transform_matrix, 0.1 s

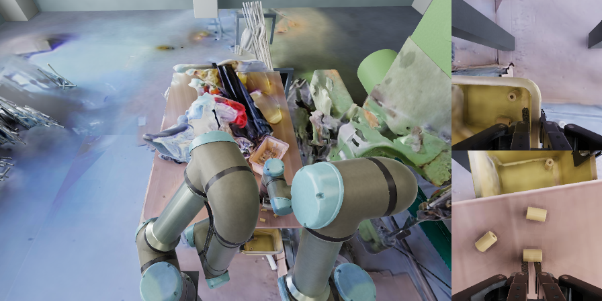R 368 -91 16, -1 0 -100, 16 99 0, 9. L 219 21 -44, 0 -24 -97, 0 97 -24, 12. Camera -118 79 1039, 62 1 -78, 0 -100 -1
right matrix: -0.987 0.161 -0.007 0.368 0.161 0.987 -0.002 -0.091 0.006 -0.003 -1.000 0.016; gripper: 0.009
left matrix: -1.000 0.001 -0.001 0.219 0.001 0.972 -0.237 0.021 0.000 -0.237 -0.972 -0.044; gripper: 0.012

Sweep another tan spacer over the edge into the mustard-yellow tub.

right matrix: -0.988 0.155 0.000 0.352 0.155 0.988 0.003 -0.088 0.000 0.003 -1.000 0.016
left matrix: -1.000 0.001 -0.001 0.219 0.001 0.971 -0.238 0.021 0.001 -0.238 -0.971 -0.044; gripper: 0.000
